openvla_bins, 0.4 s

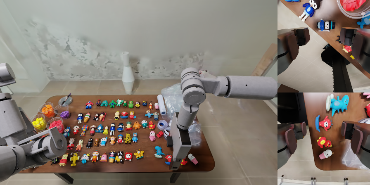R 174 340 709, 1 73 68, 8 -68 73, 101. L -556 333 688, 5 84 54, 75 -39 53, 90. Base. Camera 796, -1 -73 -68

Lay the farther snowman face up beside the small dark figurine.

128 128 128 128 128 128 255 127 113 116 130 128 128 252 128 128 128
